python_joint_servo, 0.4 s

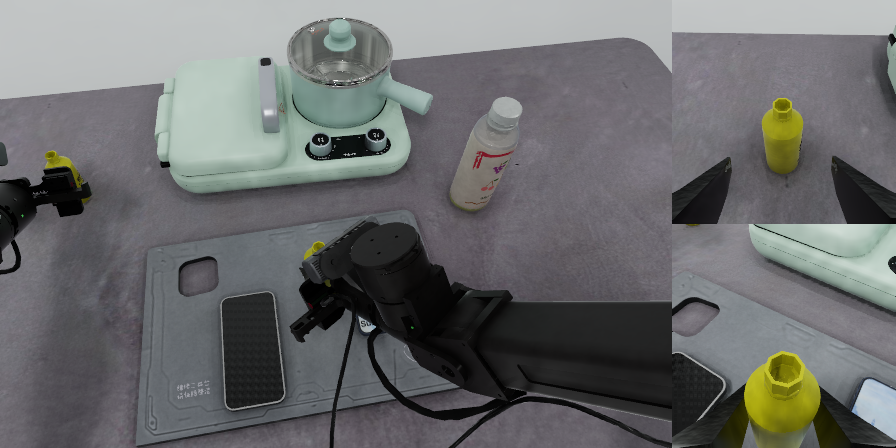R joints 39 102 48 22 4 2, 378 -21 84, 70 47 -53, 56 -83 0, 36. L joints 3 110 66 15 0 0, 539 328 109, 86 4 -51, 5 -100 0, 61. Camera 74 0 607, 57 -8 -82, -14 -99 0
right.servo_j([0.676, 1.776, 0.844, 0.385, 0.070, 0.032])
right.gripper.move(0.036)
left.servo_j([0.060, 1.914, 1.152, 0.265, -0.008, -0.005])
left.gripper.move(0.061)

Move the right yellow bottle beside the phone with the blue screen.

right.servo_j([0.661, 1.812, 0.816, 0.473, 0.050, 0.015])
right.gripper.move(0.000)
left.gripper.move(0.062)
